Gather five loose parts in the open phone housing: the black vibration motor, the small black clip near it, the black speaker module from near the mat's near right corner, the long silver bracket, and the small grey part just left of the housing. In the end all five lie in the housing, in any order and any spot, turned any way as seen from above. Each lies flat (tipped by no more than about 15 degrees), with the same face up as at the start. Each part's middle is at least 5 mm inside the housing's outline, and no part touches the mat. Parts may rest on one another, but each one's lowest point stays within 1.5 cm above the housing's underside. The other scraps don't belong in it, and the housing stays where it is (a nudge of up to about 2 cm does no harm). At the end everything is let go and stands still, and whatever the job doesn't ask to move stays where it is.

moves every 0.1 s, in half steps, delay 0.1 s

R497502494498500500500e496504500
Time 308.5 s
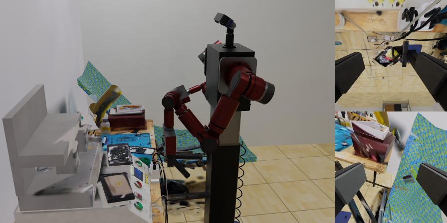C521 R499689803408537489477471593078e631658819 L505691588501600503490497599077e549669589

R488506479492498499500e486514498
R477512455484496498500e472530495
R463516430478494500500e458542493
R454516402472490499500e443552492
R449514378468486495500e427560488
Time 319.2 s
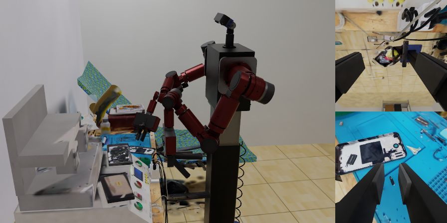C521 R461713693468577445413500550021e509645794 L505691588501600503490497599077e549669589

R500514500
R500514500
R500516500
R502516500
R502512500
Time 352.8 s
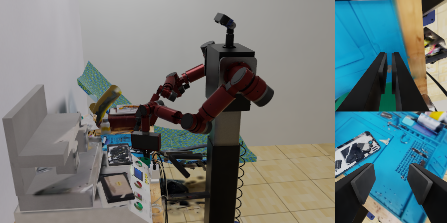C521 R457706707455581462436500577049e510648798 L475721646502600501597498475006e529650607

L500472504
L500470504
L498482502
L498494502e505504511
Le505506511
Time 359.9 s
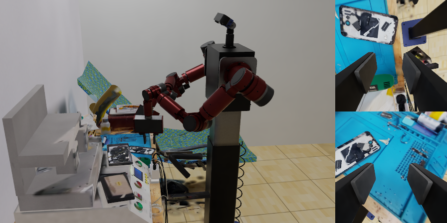C521 R457706707455581462436500577049e510648798 L478699656502598518600499493039e532653612

hold
hold
hold
hold
hold
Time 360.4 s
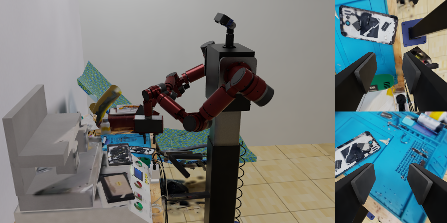C521 R457706707455581462436500577049e510648798 L478699656502598518600499493039e532653612

done
